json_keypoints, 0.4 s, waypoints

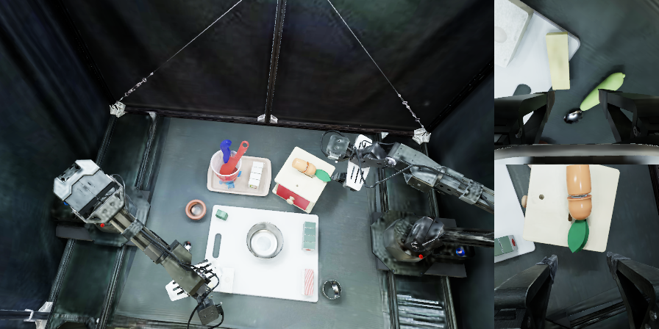R 151 -213 215, 23 38 -90, 96 -26 14, 52. L -165 177 66, 17 15 -97, -55 84 3, 46. Camera -274 25 1056, 44 3 -90, 10 -100 1
{"right": {"points": [123.0, -257.8, 323.1, 116.2, -203.2, 210.6, 185.0, -221.9, 220.3]}, "left": {"points": [-185.6, 159.1, 182.6, -182.7, 204.2, 66.7, -146.6, 149.1, 64.9]}}

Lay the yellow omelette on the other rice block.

{"right": {"points": [123.2, -258.0, 323.1, 115.8, -203.1, 210.6, 185.3, -221.9, 220.3]}, "left": {"points": [-189.4, 143.3, 148.8, -187.3, 186.3, 32.1, -151.4, 131.9, 30.9]}}
